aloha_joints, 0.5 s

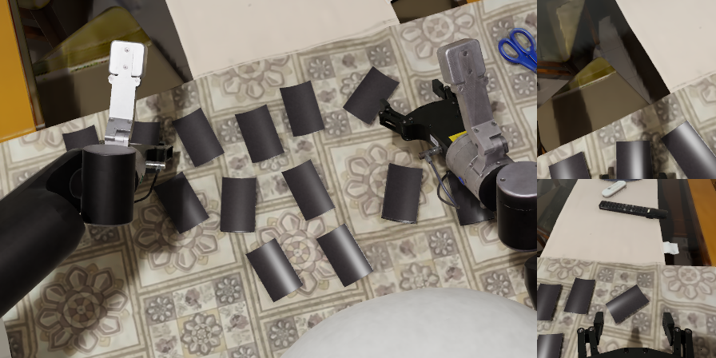R joints -7 19 1 -125 29 60 -10, 466 -222 136, 81 13 -58, 15 -99 -2, 69. L joints -74 39 100 -89 -110 30 41, 524 154 37, 50 -9 -86, -29 -96 -7, 60. Camera 110 61 1080, 30 -7 -95, -23 -97 0
[-1.297, 0.684, 1.745, -1.550, -1.928, 0.525, 0.708, 0.87, -0.117, 0.336, 0.024, -2.173, 0.499, 1.050, -0.167, 1.00]

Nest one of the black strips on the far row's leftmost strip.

[-1.264, 0.627, 1.761, -1.446, -1.889, 0.501, 0.642, 0.52, -0.117, 0.336, 0.024, -2.173, 0.499, 1.050, -0.167, 1.00]
